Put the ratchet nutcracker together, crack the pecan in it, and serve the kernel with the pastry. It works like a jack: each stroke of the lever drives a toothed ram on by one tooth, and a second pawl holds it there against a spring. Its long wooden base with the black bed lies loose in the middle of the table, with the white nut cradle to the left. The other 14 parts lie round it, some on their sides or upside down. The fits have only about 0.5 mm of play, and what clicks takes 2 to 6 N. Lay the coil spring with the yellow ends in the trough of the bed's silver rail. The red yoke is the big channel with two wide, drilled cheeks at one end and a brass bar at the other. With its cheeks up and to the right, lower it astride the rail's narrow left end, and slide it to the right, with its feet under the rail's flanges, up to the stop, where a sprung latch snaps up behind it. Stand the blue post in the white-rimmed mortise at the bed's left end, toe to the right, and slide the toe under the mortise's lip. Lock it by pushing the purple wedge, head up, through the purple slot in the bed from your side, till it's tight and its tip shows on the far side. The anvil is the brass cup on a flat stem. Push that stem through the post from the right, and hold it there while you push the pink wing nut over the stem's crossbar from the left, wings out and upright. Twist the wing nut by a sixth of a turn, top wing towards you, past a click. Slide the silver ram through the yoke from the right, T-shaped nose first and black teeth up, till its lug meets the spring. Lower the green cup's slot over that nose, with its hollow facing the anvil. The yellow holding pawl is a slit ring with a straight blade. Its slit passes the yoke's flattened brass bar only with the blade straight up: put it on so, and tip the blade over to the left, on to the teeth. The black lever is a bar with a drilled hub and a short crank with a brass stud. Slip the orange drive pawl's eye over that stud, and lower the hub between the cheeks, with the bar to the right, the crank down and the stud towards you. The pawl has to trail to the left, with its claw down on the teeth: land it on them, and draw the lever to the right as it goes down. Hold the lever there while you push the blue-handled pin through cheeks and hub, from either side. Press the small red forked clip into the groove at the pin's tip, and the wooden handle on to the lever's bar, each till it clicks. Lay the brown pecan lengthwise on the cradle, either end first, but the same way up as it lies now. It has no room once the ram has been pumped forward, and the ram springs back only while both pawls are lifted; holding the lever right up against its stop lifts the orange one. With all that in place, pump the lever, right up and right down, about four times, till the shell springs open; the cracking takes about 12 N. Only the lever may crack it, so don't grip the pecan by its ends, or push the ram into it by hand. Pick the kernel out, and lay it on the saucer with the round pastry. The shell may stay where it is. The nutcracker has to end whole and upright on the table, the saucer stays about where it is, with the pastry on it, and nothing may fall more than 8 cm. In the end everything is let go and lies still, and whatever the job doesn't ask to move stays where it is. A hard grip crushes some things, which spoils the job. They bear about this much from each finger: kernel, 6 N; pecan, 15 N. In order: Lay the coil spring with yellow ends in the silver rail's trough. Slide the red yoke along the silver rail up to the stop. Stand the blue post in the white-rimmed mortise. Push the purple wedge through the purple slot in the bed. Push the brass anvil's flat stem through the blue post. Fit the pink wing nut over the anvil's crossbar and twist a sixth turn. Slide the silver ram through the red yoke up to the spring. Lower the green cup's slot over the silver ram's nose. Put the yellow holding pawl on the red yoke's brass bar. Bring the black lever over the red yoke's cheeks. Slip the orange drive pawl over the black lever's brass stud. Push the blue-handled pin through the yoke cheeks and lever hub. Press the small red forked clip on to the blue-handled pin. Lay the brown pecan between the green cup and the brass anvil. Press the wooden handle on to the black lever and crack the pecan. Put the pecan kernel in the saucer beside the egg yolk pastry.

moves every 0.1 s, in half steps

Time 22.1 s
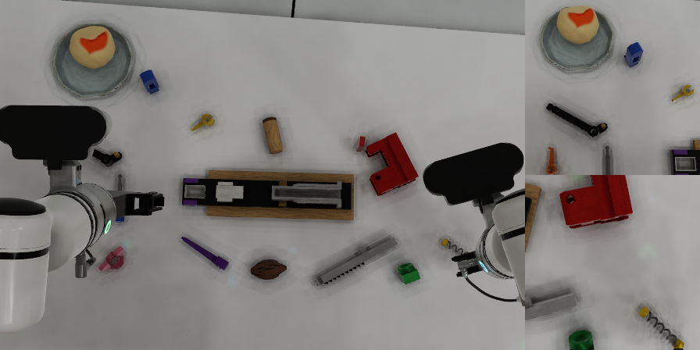C578 R573721269519598502594481528017e567587272 L459704287501597524600500495063e406605262

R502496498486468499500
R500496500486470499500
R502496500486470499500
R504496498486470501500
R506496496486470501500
